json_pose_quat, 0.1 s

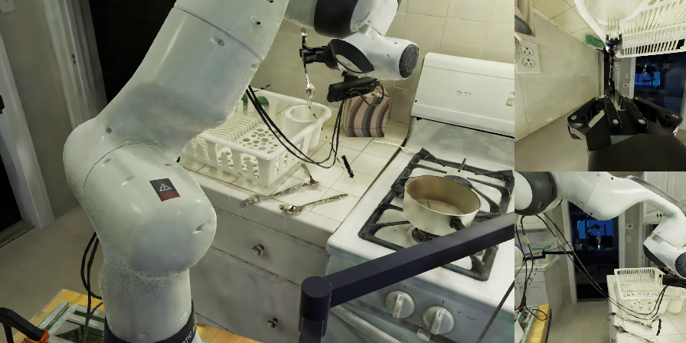R 793 -30 274, 64 74 -20, -76 65 0, 14. Camera -368 -266 628, 81 26 -52, 30 -95 0
{"arm": {"position": [0.793, -0.030, 0.274], "rotation": [0.575, -0.324, 0.703, 0.265], "gripper": 0.014}}

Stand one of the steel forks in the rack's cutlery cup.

{"arm": {"position": [0.793, -0.030, 0.228], "rotation": [0.574, -0.323, 0.705, 0.264], "gripper": 0.000}}
